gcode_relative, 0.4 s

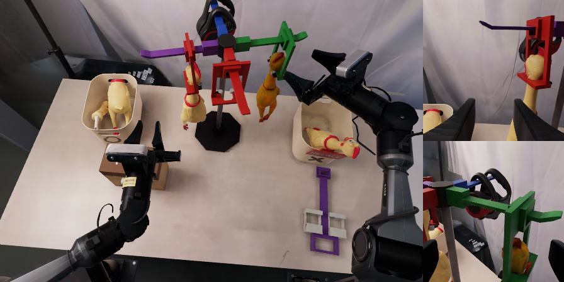R 498 -186 450, 68 73 -11, 73 -68 -1, 99. L 329 171 384, 100 5 -1, 5 -100 1, 36. Camera 53 10 902, 44 2 -90, 9 -100 2

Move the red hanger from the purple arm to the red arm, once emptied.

T1 G91 G1 X-20.6 Y-11.8 Z-2.8 A-5.3 B6.3 C-11.5 S99.6
T2 G91 G1 X42.1 Y-41.8 Z-2.1 A0.3 B0.2 C3.4 S35.8
